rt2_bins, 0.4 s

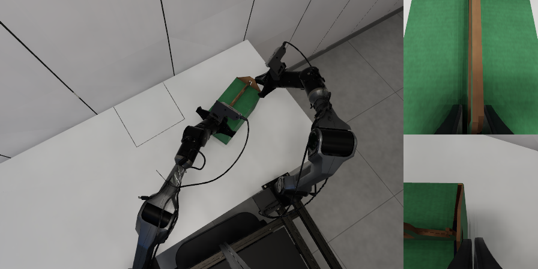R 402 -426 197, 65 29 -70, 40 -92 -1, 0. L 349 -237 168, 27 -68 -68, -93 -37 -1, 13. Camera 79 19 1038, 27 -16 -95, -51 -86 0

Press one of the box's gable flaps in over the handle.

0 125 145 128 127 128 128 255 128 127 129 128 128 128 222
